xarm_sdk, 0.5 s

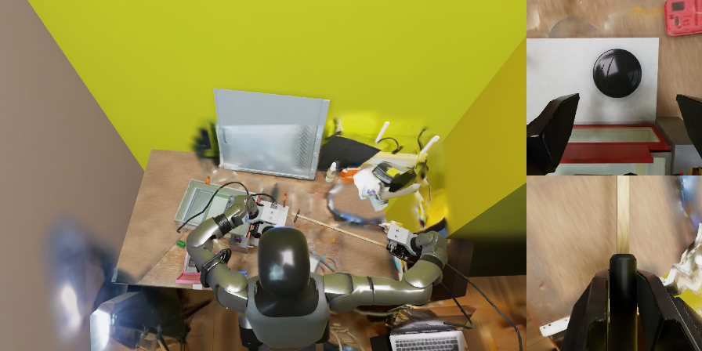R 160 -374 111, 18 38 -91, 90 -44 -1, 18. L 261 53 92, -13 -35 -93, -96 29 3, 79. Camera -143 41 1156, 50 1 -87, -3 -100 -2
right.set_servo_cartesian([160.4, -373.6, 110.8, -179.6, -24.7, 63.7])
right.set_gripper_position(188)
left.set_servo_cartesian([260.7, 53.3, 92.0, 178.5, -21.8, -106.3])
left.set_gripper_position(817)

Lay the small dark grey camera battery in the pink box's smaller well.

right.set_servo_cartesian([160.2, -373.5, 110.6, -179.5, -24.7, 63.7])
right.set_gripper_position(0)
left.set_servo_cartesian([266.4, 52.6, 74.9, 179.5, -21.8, -105.6])
left.set_gripper_position(825)
